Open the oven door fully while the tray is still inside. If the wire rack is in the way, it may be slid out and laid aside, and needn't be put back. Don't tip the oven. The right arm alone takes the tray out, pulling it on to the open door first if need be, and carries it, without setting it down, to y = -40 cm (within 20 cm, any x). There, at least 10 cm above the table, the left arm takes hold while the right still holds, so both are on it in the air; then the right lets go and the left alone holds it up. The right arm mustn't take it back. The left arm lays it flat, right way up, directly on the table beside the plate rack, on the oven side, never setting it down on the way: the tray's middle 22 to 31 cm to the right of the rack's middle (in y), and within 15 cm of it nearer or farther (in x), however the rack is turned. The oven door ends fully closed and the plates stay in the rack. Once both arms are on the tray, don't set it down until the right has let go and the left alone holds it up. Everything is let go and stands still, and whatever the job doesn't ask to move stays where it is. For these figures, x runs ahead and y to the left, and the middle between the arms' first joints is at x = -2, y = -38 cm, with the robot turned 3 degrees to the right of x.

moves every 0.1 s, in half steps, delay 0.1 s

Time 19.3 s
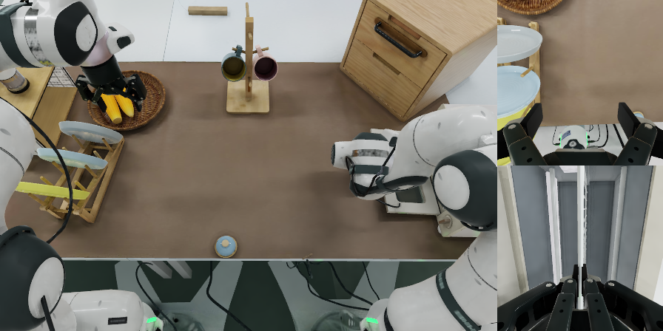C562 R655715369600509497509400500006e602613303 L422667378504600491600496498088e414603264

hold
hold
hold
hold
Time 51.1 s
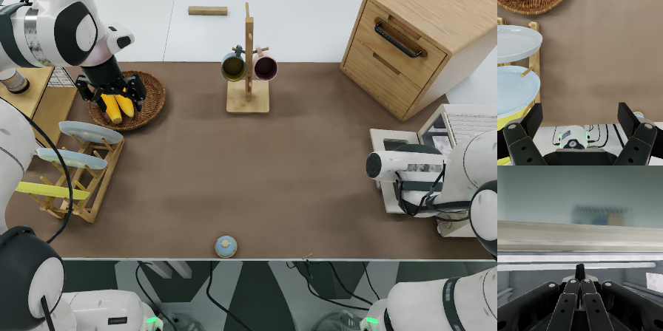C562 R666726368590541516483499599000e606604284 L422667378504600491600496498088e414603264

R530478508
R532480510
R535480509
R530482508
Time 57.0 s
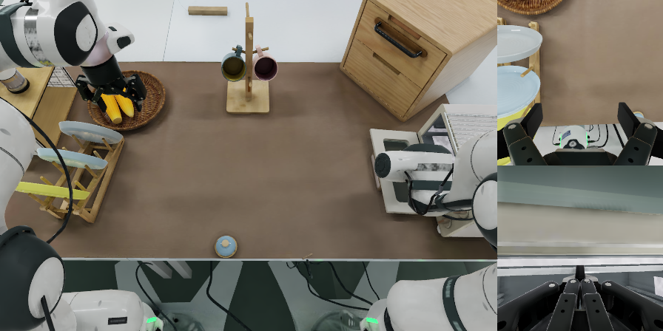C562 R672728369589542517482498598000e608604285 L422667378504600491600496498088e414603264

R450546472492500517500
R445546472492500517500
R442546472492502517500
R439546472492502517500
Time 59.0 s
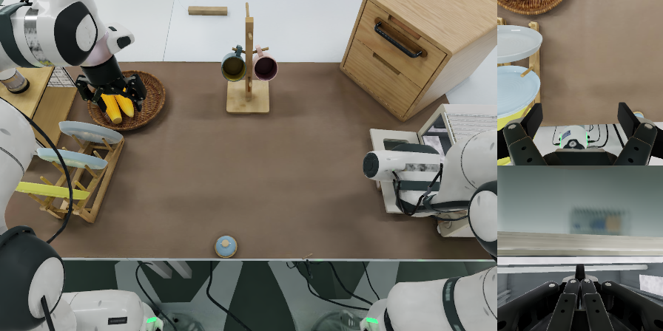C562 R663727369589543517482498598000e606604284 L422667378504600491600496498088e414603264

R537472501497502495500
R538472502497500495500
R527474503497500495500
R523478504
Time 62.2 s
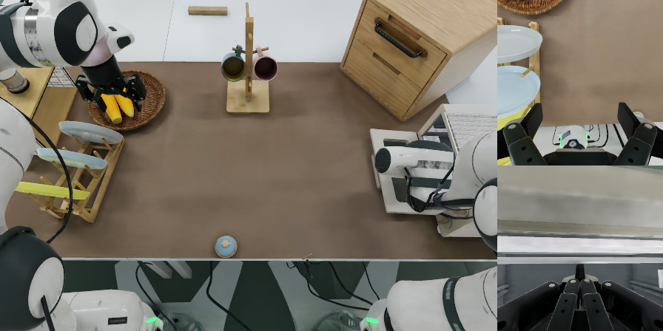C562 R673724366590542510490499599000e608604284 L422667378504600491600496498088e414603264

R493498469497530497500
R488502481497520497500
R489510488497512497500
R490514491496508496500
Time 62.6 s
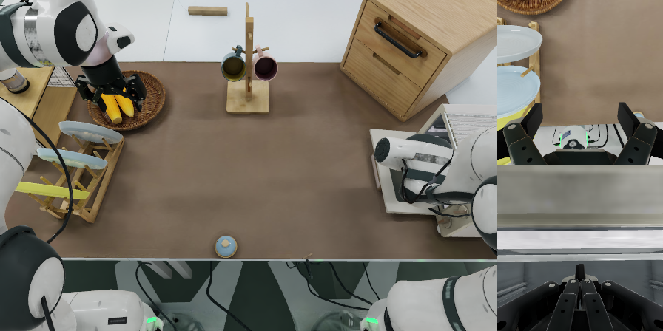C562 R673724364591542501500499600000e608604285 L422667378504600491600496498088e414603264

R491518489496508496500
R491520489498508496500
R490516491498508496500
R490514491500508494500
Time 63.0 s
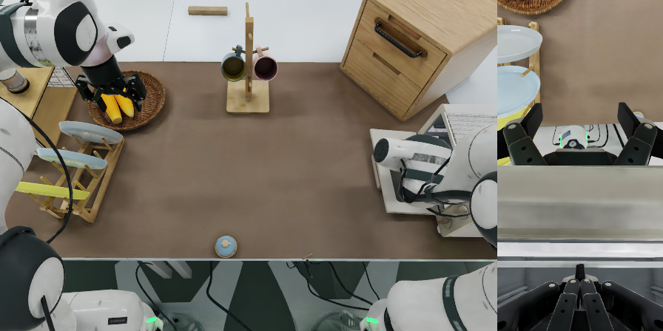C562 R673726364590543500500501600000e608605287 L422667378504600491600496498088e414603264

R490514491501508496500
R489518488501508496500
R491520486501508496500
R491518486501508496500
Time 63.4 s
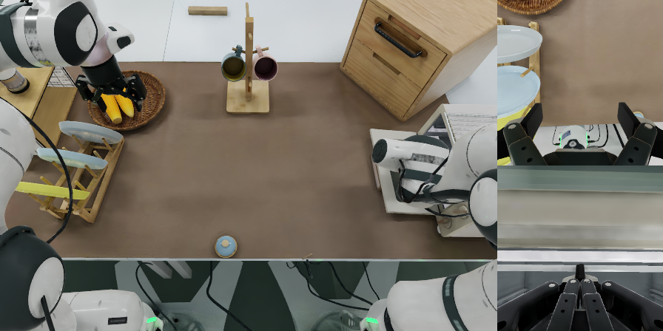C562 R672727364590543500500501600000e608605288 L422667378504600491600496498088e414603264

R492514488501508496500
R495512488501508496500
R495510488501508496500
R495508488503508494500
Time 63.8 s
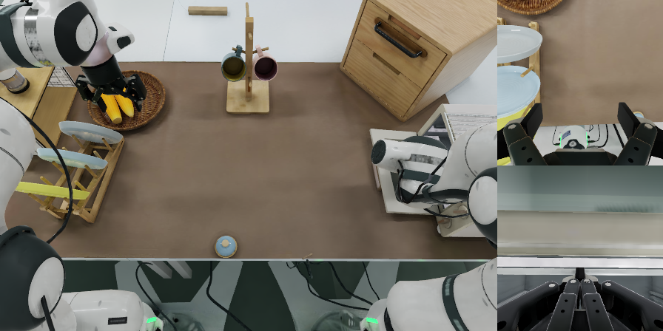C562 R672728364590543500500501600000e608606288 L422667378504600491600496498088e414603264

R495508488503508494500
R495508488501508496500
R495508488500508494500
R495508488500508494500
R495508488500508494500
R495508488501506496500
R495508488501506496500
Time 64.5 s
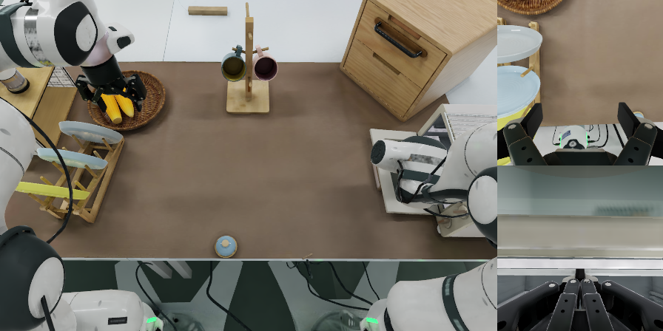C562 R672728364591543500500501600000e608606289 L422667378504600491600496498088e414603264

R497506489501506496500
R497502492501506496500
R497500492501506496500
R497500492501506496500
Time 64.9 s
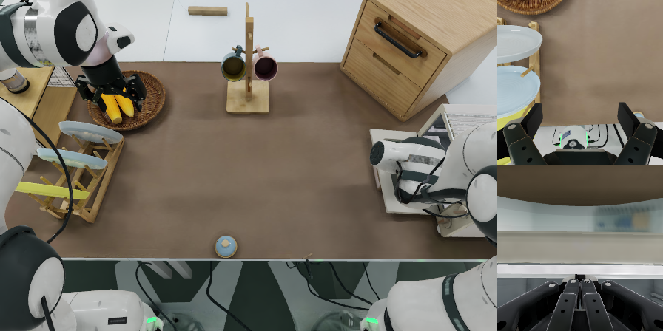C562 R672729363591542499501501600000e608606290 L422667378504600491600496498088e414603264

R497500492501506496500
R497500492501506496500
R497500492501506496500
R497500492
R497500492
R497500492
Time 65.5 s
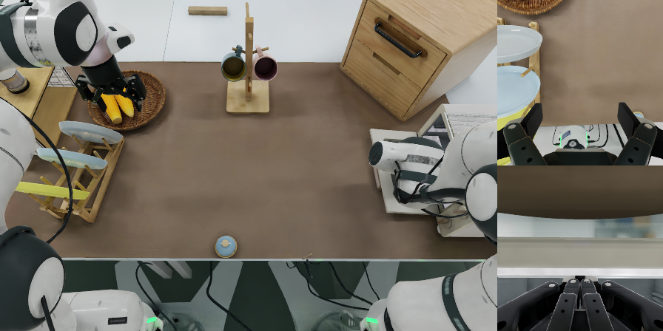C562 R672729363591541498502500600000e608606290 L422667378504600491600496498088e414603264

R497500495
R497500497
hold
hold
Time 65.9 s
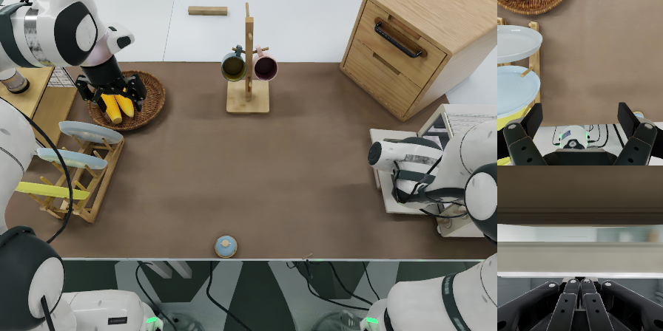C562 R672729362591540497503500600000e608606291 L422667378504600491600496498088e414603264

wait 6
R493500502500498506500
R490500502501500511500
R487500502501498517500
R485500502501498520500
R477500501498498520500
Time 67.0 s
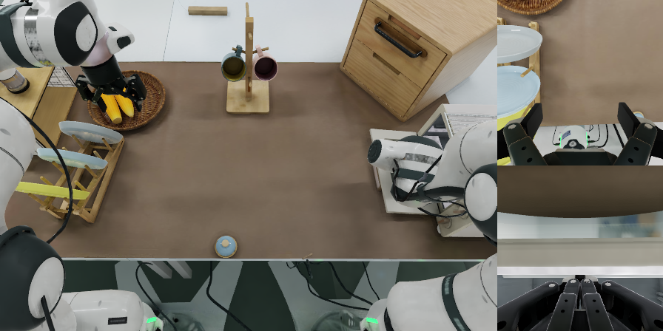C562 R670729362590543496505499600000e608606290 L422667378504600491600496498088e414603264

R474500499500498518500
R469500499498500514500
R462500501498502511500
R459500501498504509500
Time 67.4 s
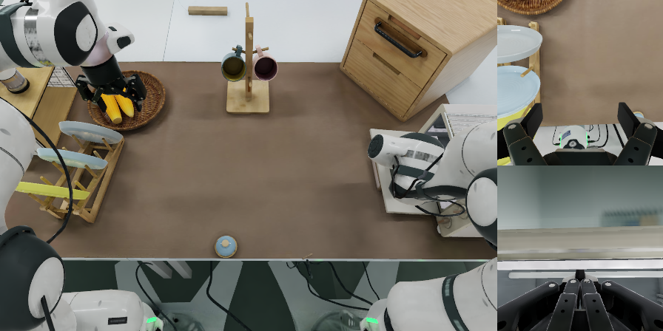C562 R667729362588547494508499600000e607606288 L422667378504600491600496498088e414603264

R458500502497504506500
R459502501497508506500
R465502501496510504500
R469502502496512502500
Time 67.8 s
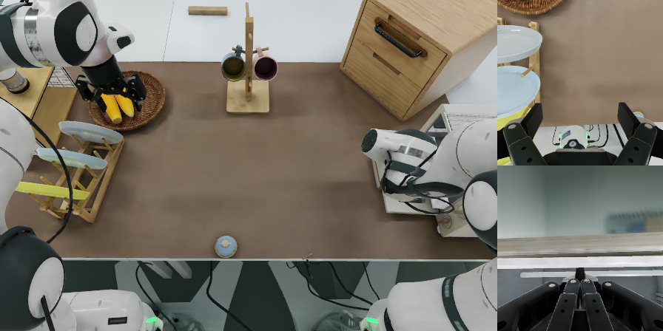C562 R661729362586549490513498599000e606606289 L422667378504600491600496498088e414603264

R473504503496514502500
R475504504496514502500
R475506504496514502500
R473506506497512500500
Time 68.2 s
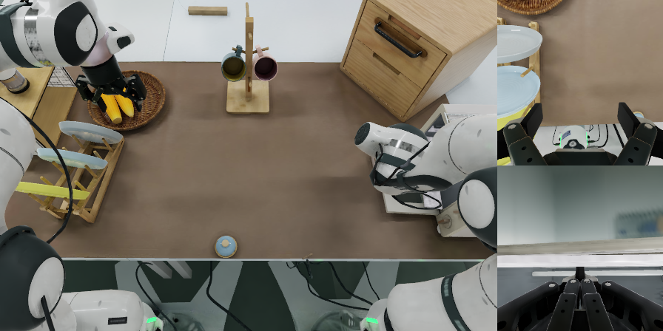C562 R656728362585549483520499598000e605607291 L422667378504600491600496498088e414603264

R472508507497508500500
R469510507
R468512506
R466514505
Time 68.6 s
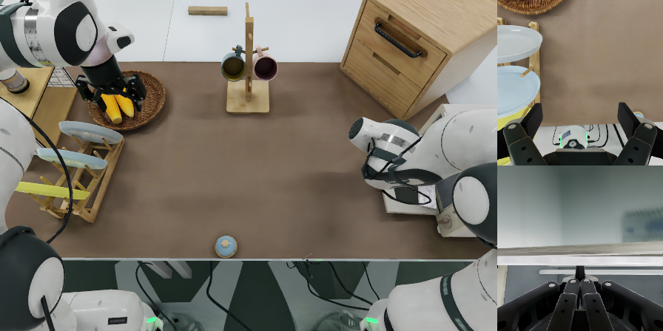C562 R652728362585548479524500597000e604608294 L422667378504600491600496498088e414603264

R466516505
R463516505
R462516504
R461514505502498504500
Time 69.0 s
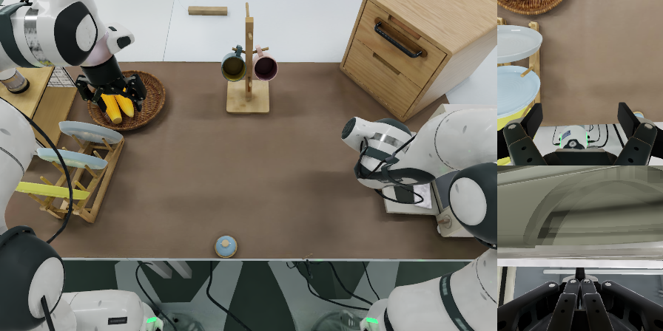C562 R647728362585548479524500597000e603608294 L422667378504600491600496498088e414603264

R459512504
R461508505502496504500
R459508504
R456508504
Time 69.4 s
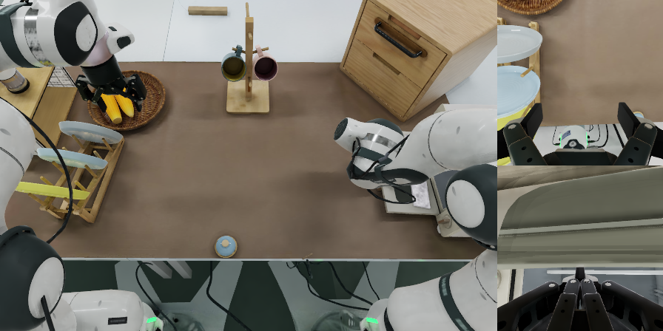C562 R642728363586548480522501598000e601608295 L422667378504600491600496498088e414603264

R455508503502496504500
R466510502
R479510503
R489496501503500511500
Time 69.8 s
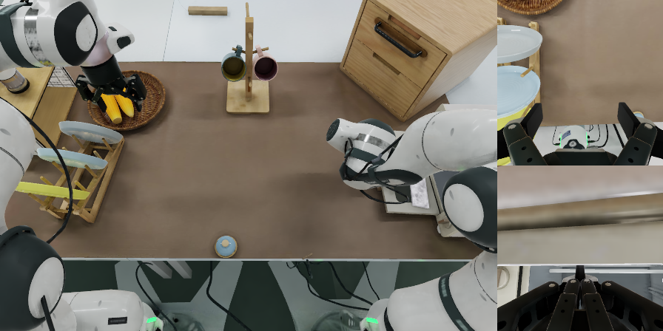C562 R637728363586547482520501598000e600608294 L422667378504600491600496498088e414603264

R494482500504500517500
R497468500505500521500
R503452503506498524500
R509456502504496520500
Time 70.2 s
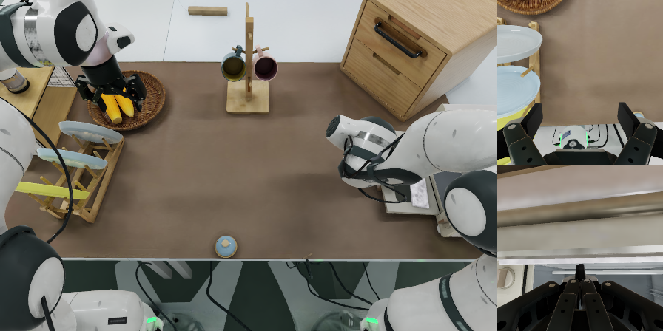C562 R635726363583553481523500597000e600607291 L422667378504600491600496498088e414603264

R514466499504494514500
R514482496502494510500
R512492495502494507500
R512496495502496507500
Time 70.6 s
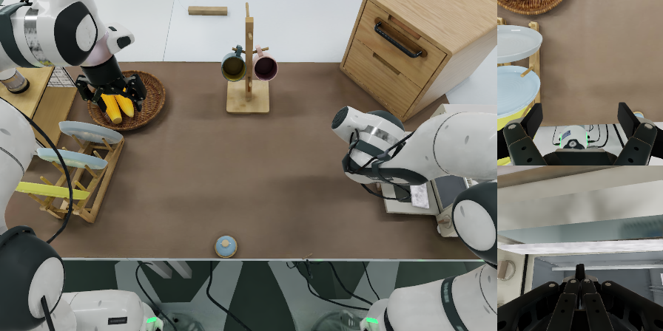C562 R635722363581556481522500597000e600605287 L422667378504600491600496498088e414603264

R513494498500496506500
R513494498500496506500
R514492499500496506500
R514492499500496506500
R514492499500496506500
R514492499500496506500
R514492499500496506500
R511494499500496506500
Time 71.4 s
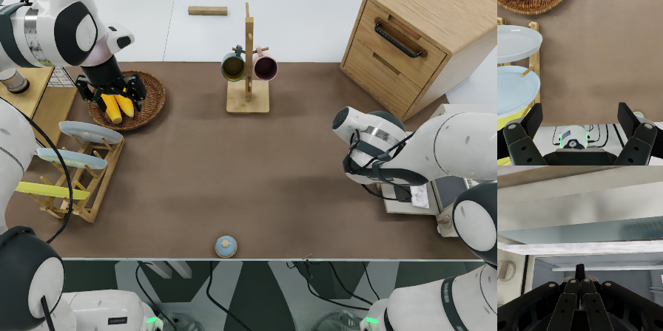C562 R636722363580557482522501598000e600605286 L422667378504600491600496498088e414603264

R508494497
R504496498
hold
hold
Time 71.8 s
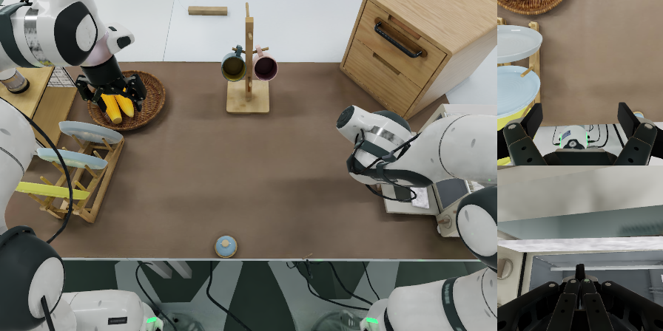C562 R637722363580558482521501598000e601604284 L422667378504600491600496498088e414603264

hold
hold
hold
hold
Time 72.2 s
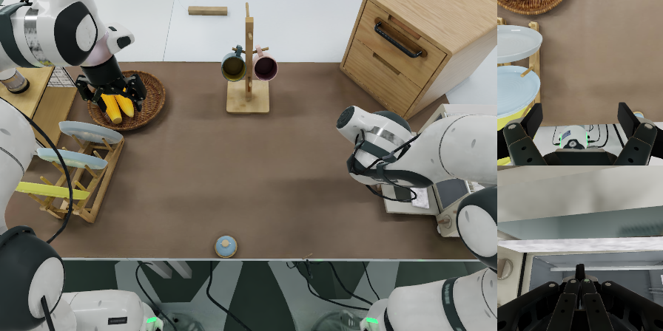C562 R637722363580558483521501598000e601604284 L422667378504600491600496498088e414603264

hold
R516502506503494508500
R531506514504488517500
R546506520504482522500
R556504521504480522500
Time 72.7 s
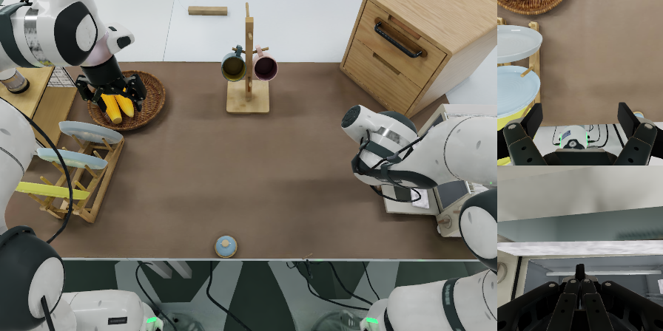C562 R639724365575565486517501599000e602603281 L422667378504600491600496498088e414603264

R556502521504478522500
R552504520504478520500
R538502515502482513500
R526506510500486506500
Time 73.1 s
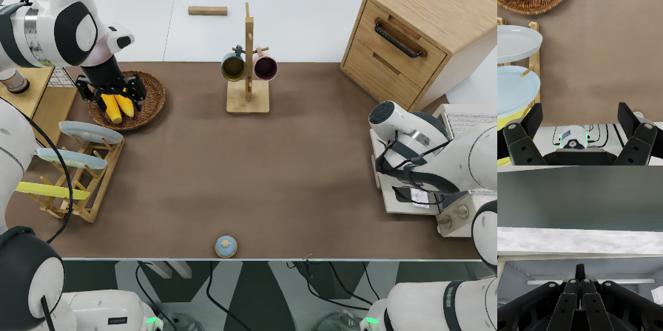C562 R646724368567574493509501600000e603602277 L422667378504600491600496498088e414603264

R519512509500488503500
R515518508500490500500
R513522506500494500500
R512524505
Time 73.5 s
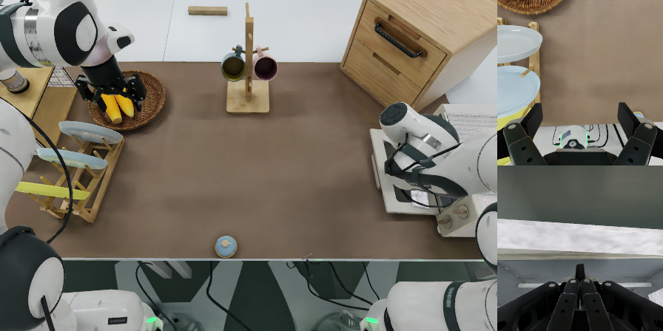C562 R648726368564577497505500600000e604602275 L422667378504600491600496498088e414603264

R510526506
R509524508
R509528508
R508530509
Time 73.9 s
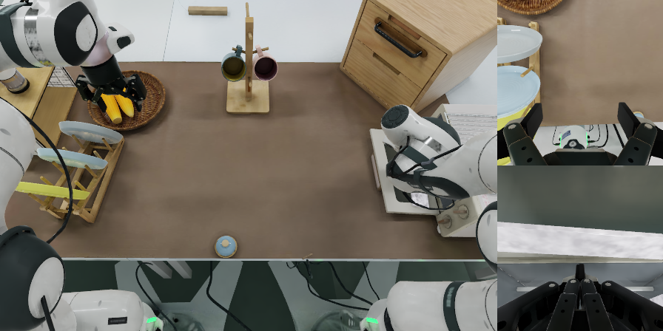C562 R649728368564577497504500600000e605602276 L422667378504600491600496498088e414603264

R509528511
R509524511
R509520511
R509516511
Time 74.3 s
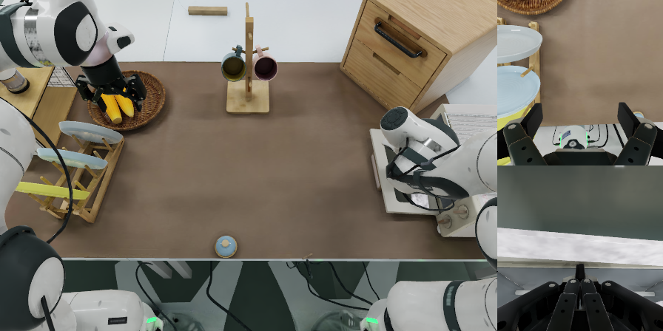C562 R649729368564577497503501600000e605602277 L422667378504600491600496498088e414603264

R509514511503500494500
R506514511
R503510508
R502504510
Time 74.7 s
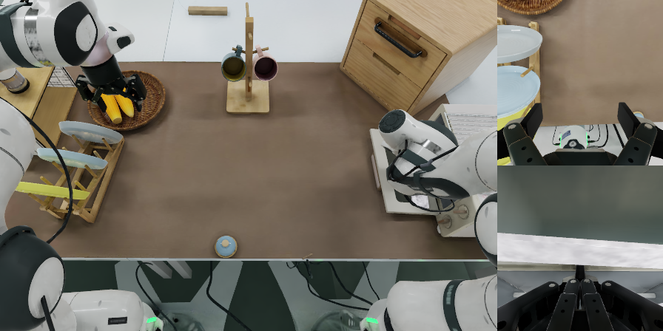C562 R649731368565576498503501600000e605602278 L422667378504600491600496498088e414603264

R502500510
R502500510
R502500510
R502500510
R502502510
R500502506
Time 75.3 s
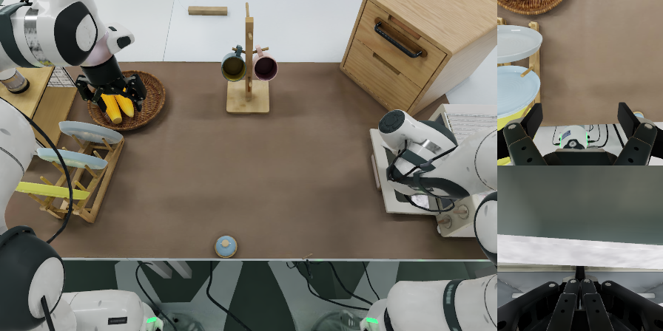C562 R650731369565576498503500600000e605602279 L422667378504600491600496498088e414603264

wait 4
R494500500
R489500501
R480498501
R472498499
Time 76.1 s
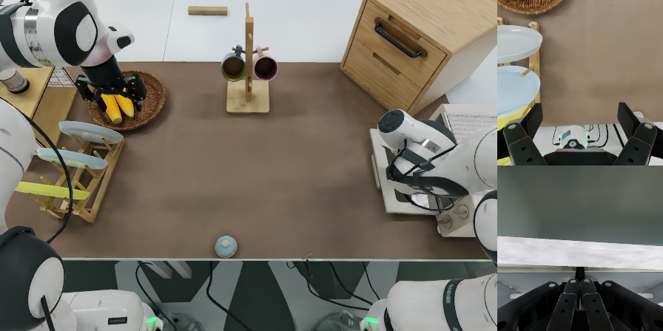C562 R649731369565576499503500600000e605603279 L422667378504600491600496498088e414603264

R464498498
R456496495
R452496494
R449496492
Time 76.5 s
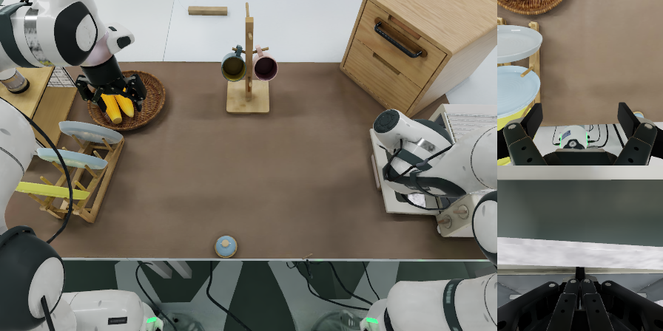C562 R645731371566575500501498600000e605603279 L422667378504600491600496498088e414603264

R447496487496504502500
R447496487496506502500
R458496487496506502500
R471498485496504502500
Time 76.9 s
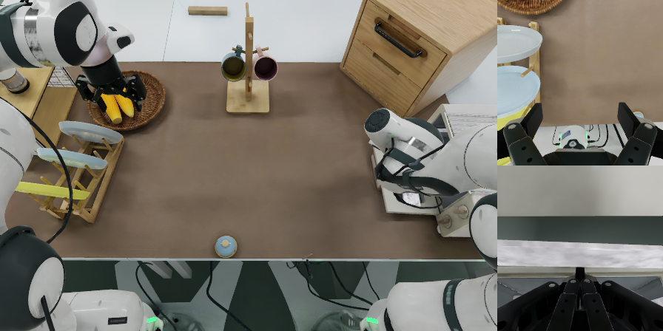C562 R640730371566575501501498600000e604603279 L422667378504600491600496498088e414603264

R479484484496504504500
R485468484496506507500
R486452482496504510500
R489438482495502512500
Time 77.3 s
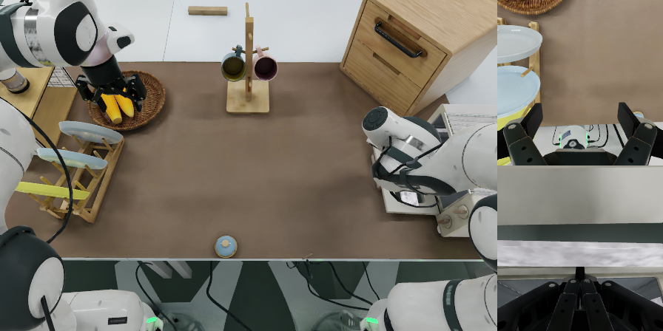C562 R638729372564577500503498600000e603602278 L422667378504600491600496498088e414603264

R493446481495500509500
R497460479495500506500
R497476476495500503500
R496486475493502502500
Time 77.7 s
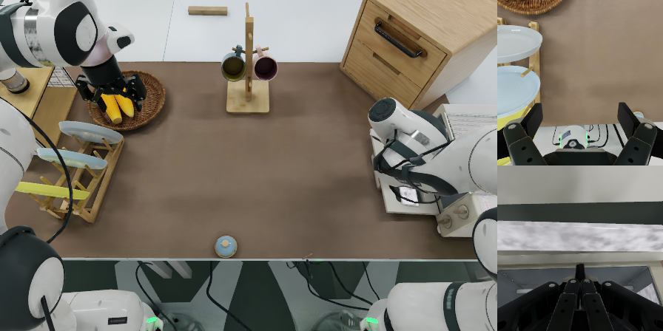C562 R638723373562578501502497600000e603601274 L422667378504600491600496498088e414603264

R497490473493502502500
R496490475493502502500
R496490475493502502500
R496490475493502502500
R494490476493502502500
R494490476495502503500
R494490476495500503500
R494490476495500503500
R494490476495500503500
R494490476495500503500
R494490476495500503500
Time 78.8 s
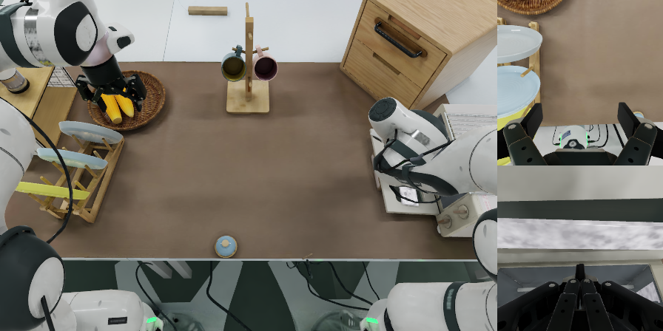C562 R638723372562578500503498600000e602601274 L422667378504600491600496498088e414603264

R495490479495502503500
R496490483
R497494489
R498498493
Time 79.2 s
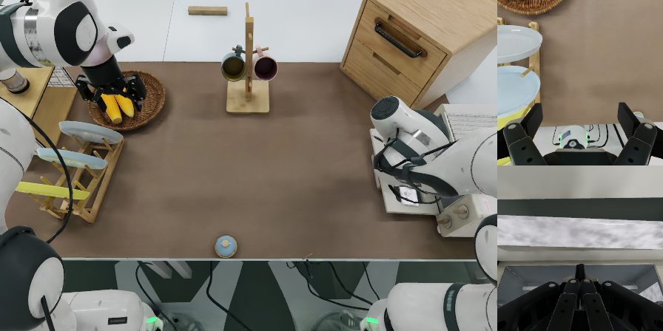C562 R638722370561579498503499600000e602601272 L422667378504600491600496498088e414603264

R497500495
R497500495
R498500496
R498500496
R497498497
R497498497
R497498497
R497498497
R497500497
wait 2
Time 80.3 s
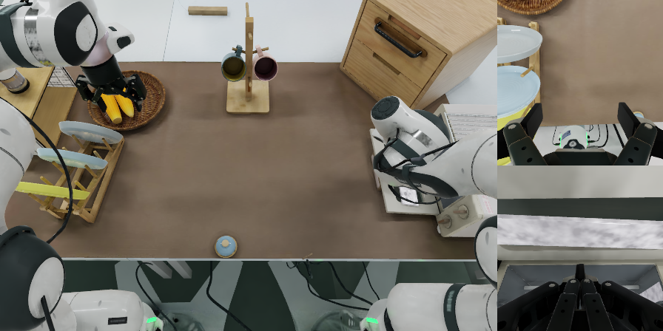C562 R638722370561579498503500600000e602601272 L422667378504600491600496498088e414603264

hold
hold
R497498495504514504540
R494496489508530509540
R492492488513542512540
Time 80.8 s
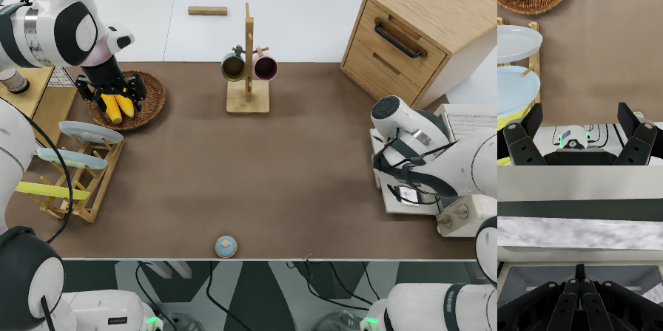C562 R637723368559581495508500600013e602601271 L422667378504600491600496498088e414603264

R491490492516548515540
R491490495518550513540
R493490493518552513538
R494492495518554513526
